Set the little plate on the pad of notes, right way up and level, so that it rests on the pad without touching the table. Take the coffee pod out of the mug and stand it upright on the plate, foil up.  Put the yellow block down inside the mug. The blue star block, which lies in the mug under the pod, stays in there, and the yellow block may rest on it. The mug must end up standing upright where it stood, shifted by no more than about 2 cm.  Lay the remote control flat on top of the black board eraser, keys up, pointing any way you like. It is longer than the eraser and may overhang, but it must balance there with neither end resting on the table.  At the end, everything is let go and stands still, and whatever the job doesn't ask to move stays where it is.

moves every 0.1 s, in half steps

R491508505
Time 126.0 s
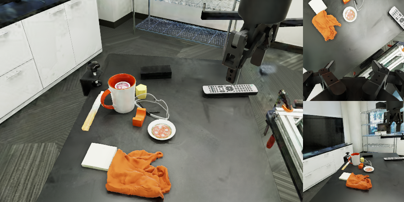C540 R551567352502600500571499570085

R469528519500504500500
R438560537500510500500
R405602559500516500500
R377646578500522500500
R363688592500526500500
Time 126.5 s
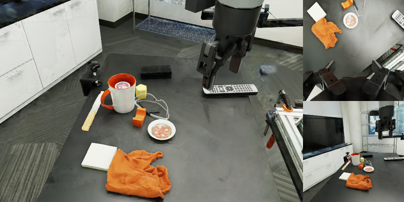C540 R543575357501600501574499567085

R392658572500522500500
R398684574499524502500
R408704572499524502500
R413728571497528500500
R437684555498522499500
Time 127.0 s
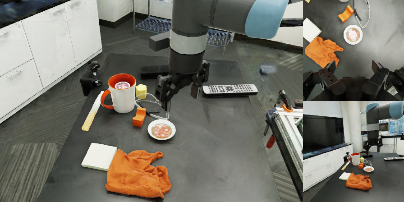C540 R524606370500600501582500557085

R451686548498522499500
R465674539498520499500
R476662532500518500500
R485632524500516500500
R494592513500510500500
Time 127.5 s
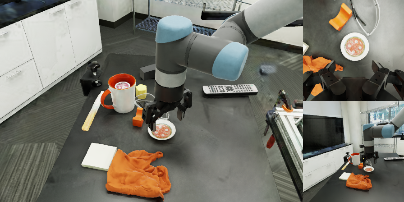C540 R518629376500600501587500549085

R499558507498506499500
R503532503
R504518501
R506512499
R504508498
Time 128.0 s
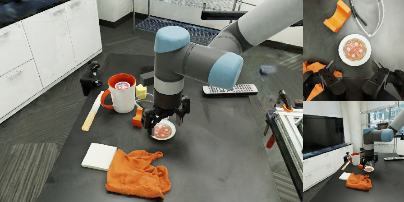C540 R517635377500600500588500547085

R504506498
R504504498
hold
hold
hold
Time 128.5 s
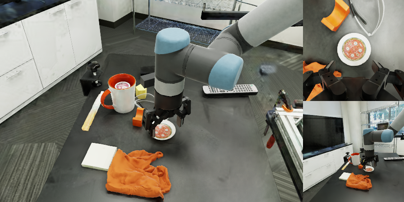C540 R518636377500600500589500546085

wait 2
R500510500
R502520501
R502532501
R502542501
R500538500
R500532500
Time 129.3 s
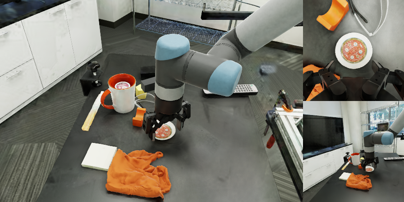C540 R518640377500600500589500546085

R500524500
R500516500
R500510500
R500506500500502500483
R500504500500502500483
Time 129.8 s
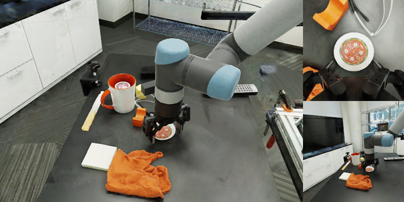C540 R518643377500600500589500546085

R500502500500500500483
hold
R501496498500500500490
R501496498500500500490
R501496498500500500491
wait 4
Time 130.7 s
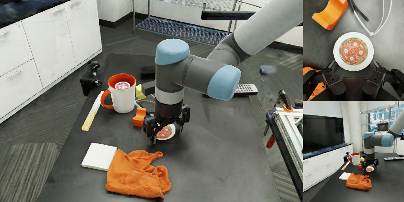C540 R518643377500600500589500546077

R500486500
R499474502
R499464502
R499456502
R496452502
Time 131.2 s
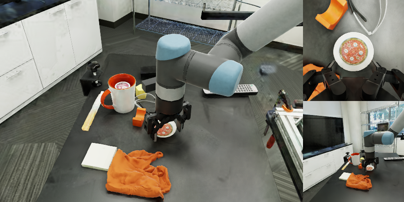C540 R519639376501600500589500546077

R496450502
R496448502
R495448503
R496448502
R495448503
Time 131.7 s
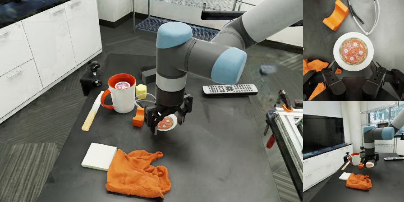C540 R519632376501600500589500546077

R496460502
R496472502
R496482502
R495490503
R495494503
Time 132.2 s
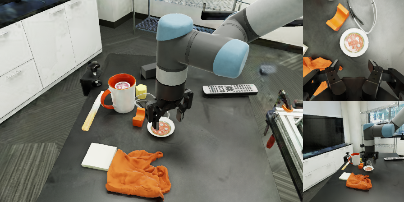C540 R519628376500600500589500546068

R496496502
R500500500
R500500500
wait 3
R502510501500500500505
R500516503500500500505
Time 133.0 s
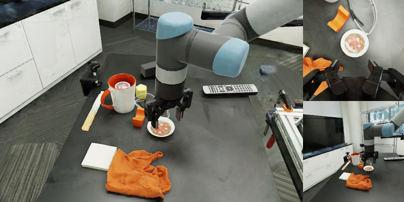C540 R518627377500600500589500546068

R501524506500500500505
R501526506498500499505
R502528507498500499505
R502528507
R503528505
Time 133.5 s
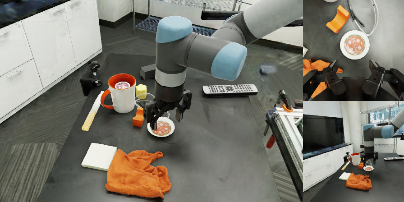C540 R518630378500600500589500546075

R502526504
R502524504
R502522504
R503520503
R503520503500500497505
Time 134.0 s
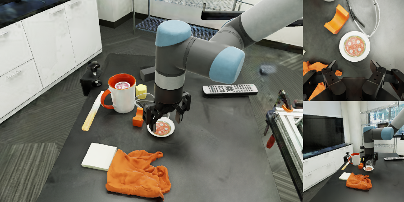C540 R517632378499600500589500546077

R503518503500500497505
R503518503500500497505
R503516503498500499505
R503516503
R503516503
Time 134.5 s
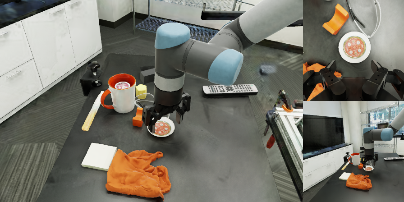C540 R517634379500600500589500546082

R504516501
R504516501
R504516501
R503516503
R503516503
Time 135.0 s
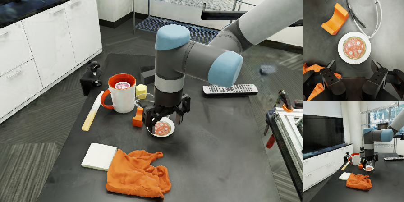C540 R517635379500600500589500546082

R503514503
R503514503
R504512501
R504512501
R504510501
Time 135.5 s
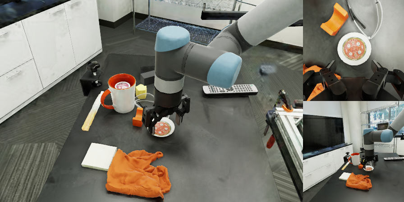C540 R517636379500600500589500546082

R504508501
R504508498
R504508498
R504508498
R503506500
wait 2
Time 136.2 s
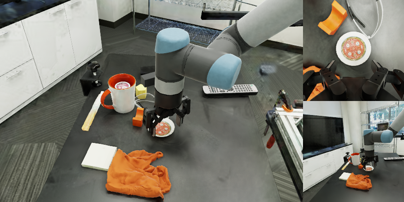C540 R518637379500600499589500546082

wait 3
R500502500
R499506502
R499510502
R499512502
R500514500
R500514500
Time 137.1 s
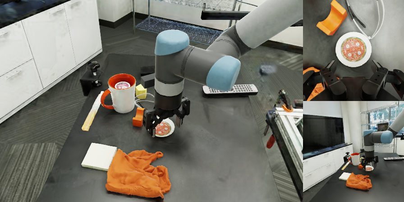C540 R518639379500600499589500546082

R500512500
R500510500
R500510500
R500508500
R500508500
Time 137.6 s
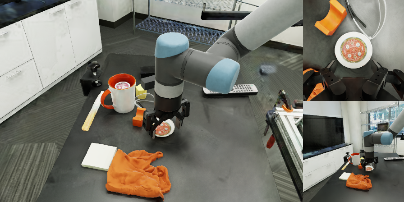C540 R518640379500600499589500546082

R500508500
R500508500
R500510500
R500510500
R500508500
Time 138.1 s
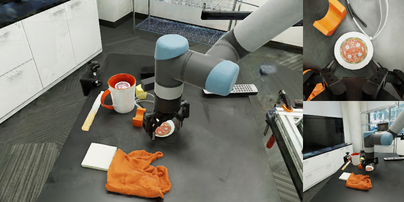C540 R518641379500600499589500546082

R499508502
R499508502
R497506503
R499504502
hold
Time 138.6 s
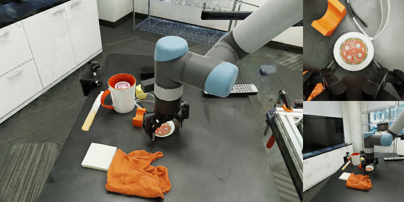C540 R518642380500600499589500546082

hold
hold
hold
R499500502502500501486
R499500502502500501486
R499500502502500501486
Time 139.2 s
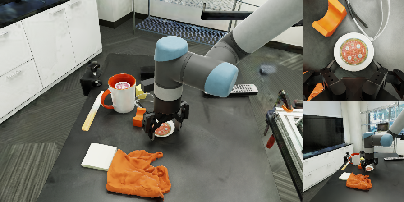C540 R517643380500600500589500546080

hold
R501500498501500498490
R504500498500500497490
R504500498500500497490
hold
hold
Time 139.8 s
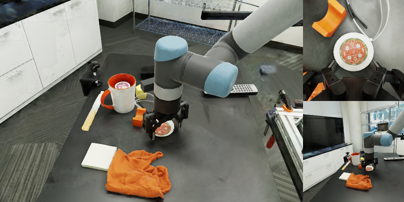C540 R517642380500600500589500546078

hold
hold
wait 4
R501488496
R502476494
R502472494
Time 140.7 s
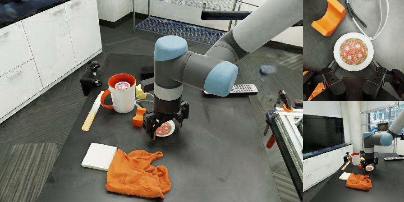C540 R518642380501600500589499546078

R500474497
R498480499
R497486500
R497490500
R497492500
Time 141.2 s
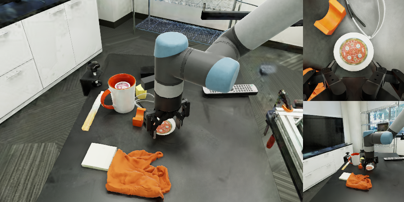C540 R518640379501600500589499546078

R497494500
R497496500
hold
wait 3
R500478500
R500434500
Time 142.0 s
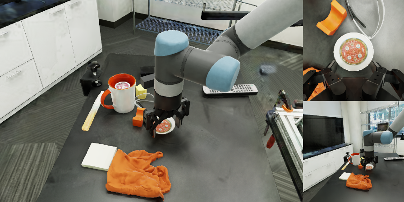C540 R518638379501600500589499546078

R503412500
R503422500
R503444500
R503468500
R501484498
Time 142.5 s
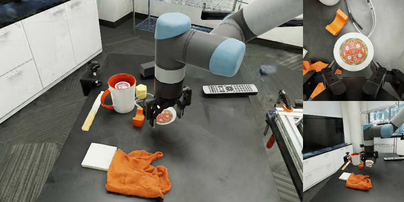C540 R518628379501600500589500546078

R501494498
hold
R500506500
R500508500
R500508500
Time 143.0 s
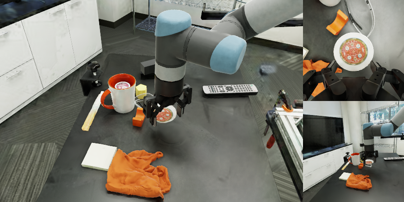C540 R518627379500600500589500546078

R500508500
R500506500
R501506498
R503504500
hold
